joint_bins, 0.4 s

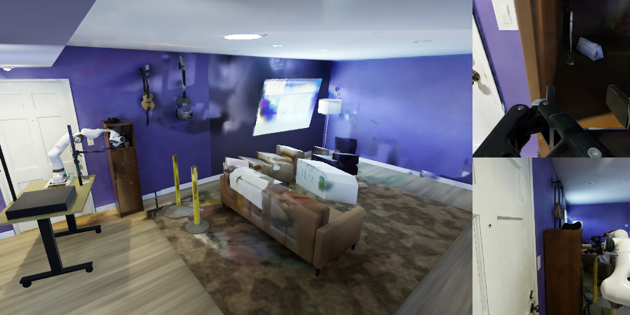R joints -90 44 6 -66 64 80 69, 643 300 141, -38 88 -29, 92 38 -4, 58. Camera 1018 -3515 1035, 35 89 -31, 93 -36 0

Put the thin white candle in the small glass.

139 133 132 138 129 133 139 167
